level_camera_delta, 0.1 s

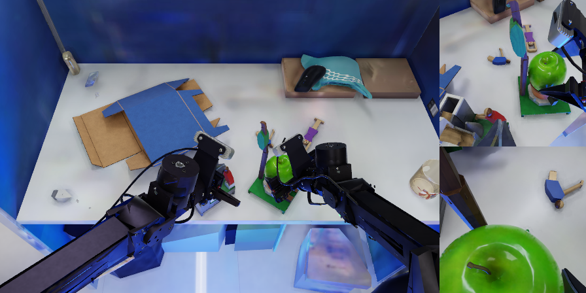R 156 758 451, -47 64 61, 79 1 61, 87. L 5 631 381, 53 47 71, 81 -1 -59, 0. Camera 854, 0 82 57, 100 0 0

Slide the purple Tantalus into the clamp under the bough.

R502501497499500499501 L500500500500500500500
